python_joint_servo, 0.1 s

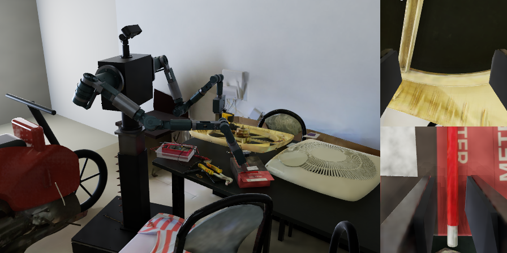R joints -33 94 57 -36 28 64 -5, 711 -108 94, 38 20 -90, 44 -90 -1, 19. L joints -110 -89 103 -114 -9 133 -18, 432 405 162, 0 -2 -100, -1 -100 2, 60. Camera 979 -1680 897, -32 88 -34, 94 34 0
right.servo_j([-0.572, 1.637, 0.992, -0.621, 0.491, 1.110, -0.089])
right.gripper.move(0.019)
left.servo_j([-1.920, -1.553, 1.802, -1.988, -0.154, 2.321, -0.313])
left.gripper.move(0.060)

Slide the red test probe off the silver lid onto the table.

right.servo_j([-0.625, 1.564, 0.948, -0.833, 0.511, 1.211, -0.024])
right.gripper.move(0.018)
left.servo_j([-1.938, -1.610, 1.917, -1.968, -0.112, 2.342, -0.359])
left.gripper.move(0.039)
